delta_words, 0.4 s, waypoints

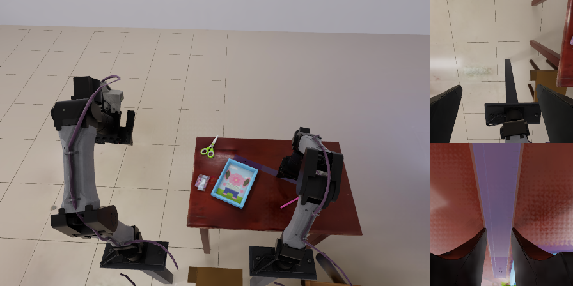R 275 960 495, -3 100 -6, -43 -6 -90, 28. L -314 654 456, 2 88 48, 100 2 -7, 87. Camera 974, 0 83 56, 100 1 0

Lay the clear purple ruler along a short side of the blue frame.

R left 10 up 10 near 1 tipaway 2 tipright 2 close 12 L right 0
